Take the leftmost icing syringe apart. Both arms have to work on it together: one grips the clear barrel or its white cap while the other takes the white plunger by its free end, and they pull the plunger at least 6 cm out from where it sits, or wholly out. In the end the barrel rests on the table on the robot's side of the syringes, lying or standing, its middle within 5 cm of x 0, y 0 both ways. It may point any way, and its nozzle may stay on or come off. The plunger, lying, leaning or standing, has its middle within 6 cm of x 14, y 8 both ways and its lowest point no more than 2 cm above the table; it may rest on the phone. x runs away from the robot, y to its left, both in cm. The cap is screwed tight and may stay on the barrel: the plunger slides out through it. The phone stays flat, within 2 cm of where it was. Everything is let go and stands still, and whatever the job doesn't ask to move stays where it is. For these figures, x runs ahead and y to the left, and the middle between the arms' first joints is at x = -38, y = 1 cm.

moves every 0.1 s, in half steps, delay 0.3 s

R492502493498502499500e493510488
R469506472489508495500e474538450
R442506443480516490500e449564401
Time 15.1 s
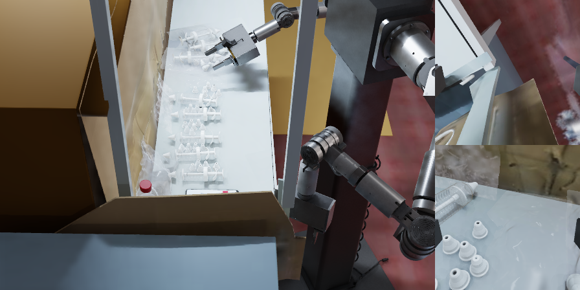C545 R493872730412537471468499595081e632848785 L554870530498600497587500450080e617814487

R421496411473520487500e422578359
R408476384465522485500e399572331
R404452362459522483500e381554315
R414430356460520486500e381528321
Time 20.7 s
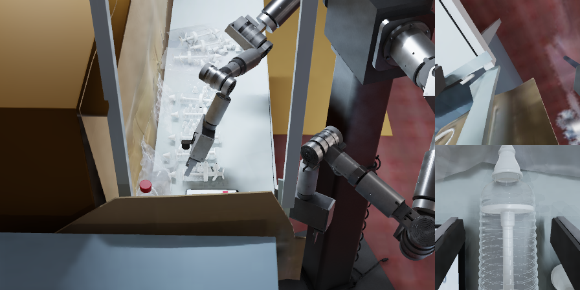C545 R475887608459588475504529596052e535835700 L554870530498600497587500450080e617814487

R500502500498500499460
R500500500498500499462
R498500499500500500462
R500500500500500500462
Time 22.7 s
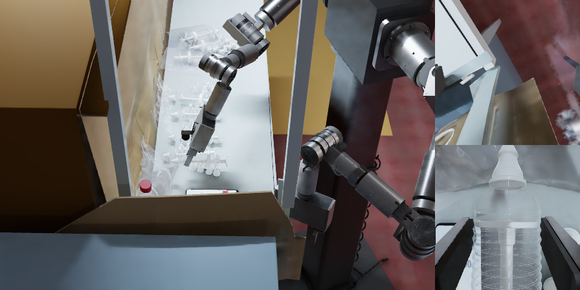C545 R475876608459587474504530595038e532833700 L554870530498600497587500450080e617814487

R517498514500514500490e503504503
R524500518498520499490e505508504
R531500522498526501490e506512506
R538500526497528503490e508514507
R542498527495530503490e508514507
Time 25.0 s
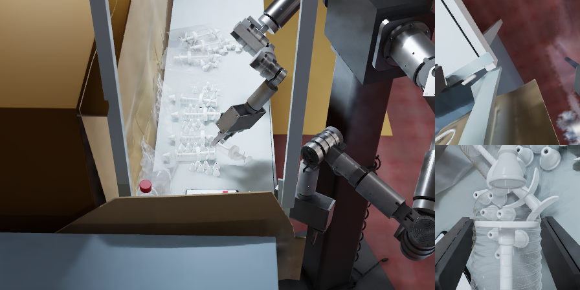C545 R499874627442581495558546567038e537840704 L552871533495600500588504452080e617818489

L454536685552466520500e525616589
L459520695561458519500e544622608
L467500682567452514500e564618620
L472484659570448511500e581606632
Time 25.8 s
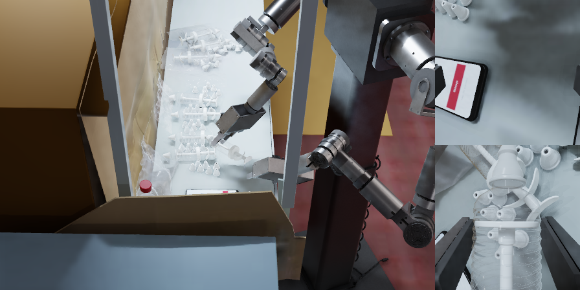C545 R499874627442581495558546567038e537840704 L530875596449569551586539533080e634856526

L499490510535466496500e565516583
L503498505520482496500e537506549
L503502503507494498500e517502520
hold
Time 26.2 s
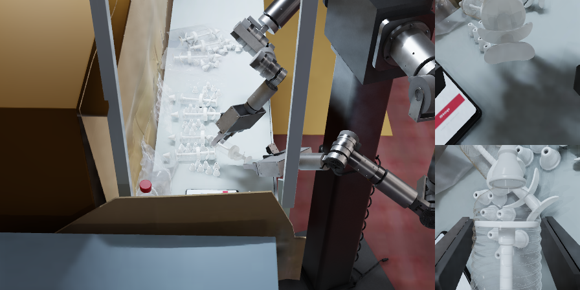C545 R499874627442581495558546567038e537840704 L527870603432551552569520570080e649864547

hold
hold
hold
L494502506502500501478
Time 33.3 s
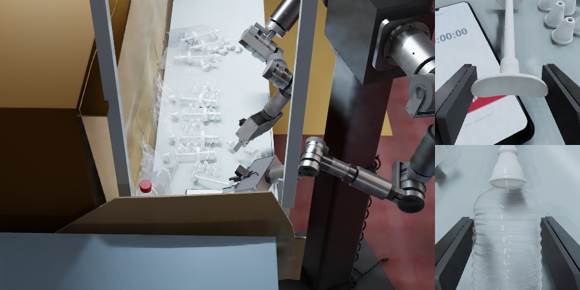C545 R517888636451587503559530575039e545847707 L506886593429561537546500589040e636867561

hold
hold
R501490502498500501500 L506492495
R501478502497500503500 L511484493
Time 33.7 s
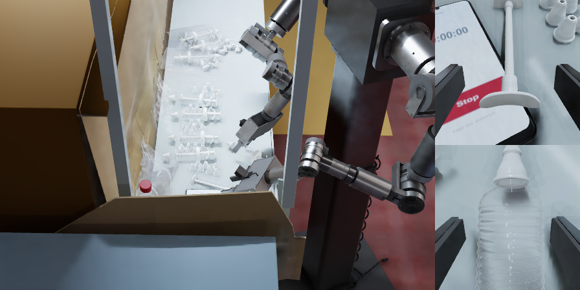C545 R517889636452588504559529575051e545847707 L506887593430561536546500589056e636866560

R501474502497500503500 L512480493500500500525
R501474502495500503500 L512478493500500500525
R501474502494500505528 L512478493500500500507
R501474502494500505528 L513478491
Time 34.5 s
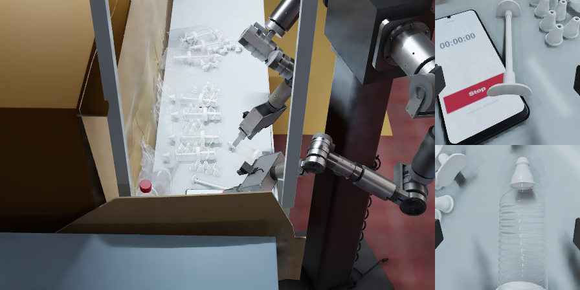C545 R519880636448586498558536573079e544847707 L511879590430561537546500589080e637866559

R502484499 L507488496
R500496500 L502496499
hold
hold
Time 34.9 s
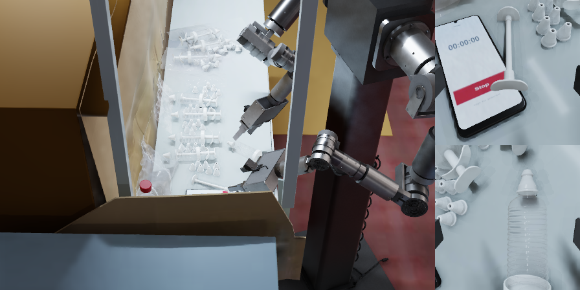C545 R519875636446584496557539572079e543847707 L513876589430561537546500589080e638866558

hold
hold
hold
hold
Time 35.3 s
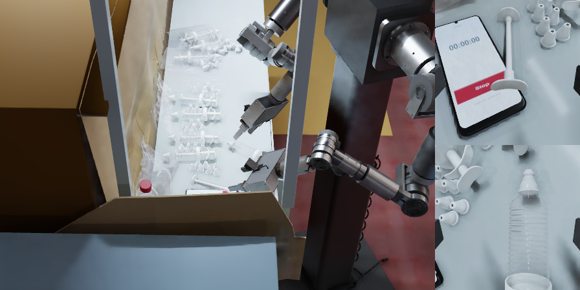C545 R519875636446584496556540572079e543847707 L513875589430561537546500589080e638866558

hold
hold
hold
hold
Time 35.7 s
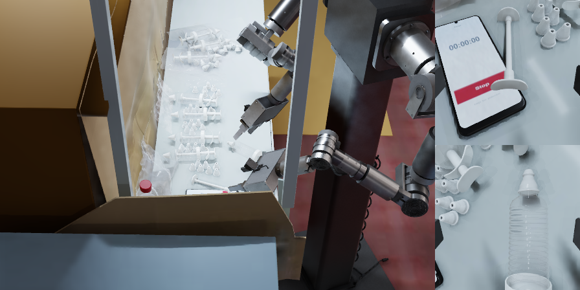C545 R519875636446584496556540572079e543847707 L513875589430561537546500589080e638866558

hold
hold
hold
hold
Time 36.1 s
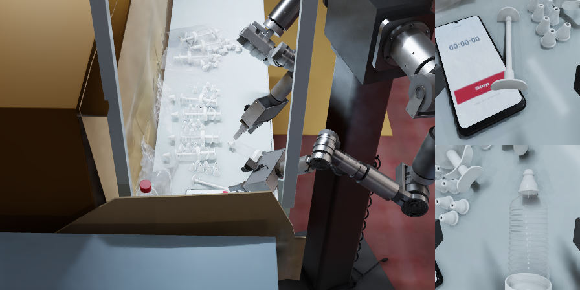C545 R519875636446584496556540572079e543847707 L513875589430561537546500589080e638866558

done
